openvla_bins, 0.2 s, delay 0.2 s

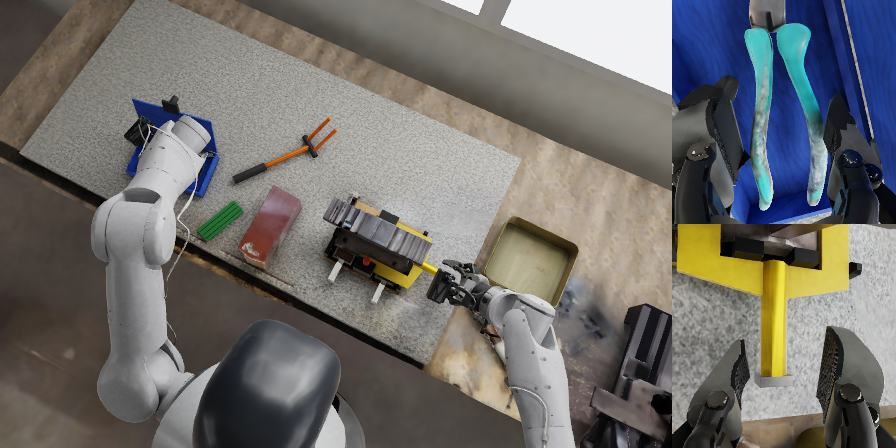R 253 115 1208, -51 -33 79, 41 -90 -11, 45. L -412 -167 1326, -36 2 93, 57 -79 23, 50. Camera 1262, 0 -29 -96

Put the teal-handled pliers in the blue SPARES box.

128 128 128 128 128 128 96 128 130 133 128 128 128 17
